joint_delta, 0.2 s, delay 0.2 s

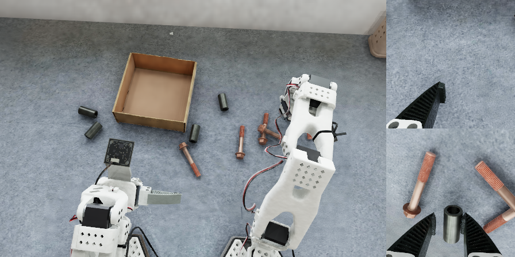R joints 16 39 -28 67 132, 272 -197 29, 20 -7 -98, -35 93 -14, 17. L joints 2 -105 91 74 -89, 120 98 35, 50 -4 -86, -11 -99 -1, 114. Camera -6 -1 562, 41 -1 -91, 3 -100 2

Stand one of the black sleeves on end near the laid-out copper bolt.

R540311807269116483
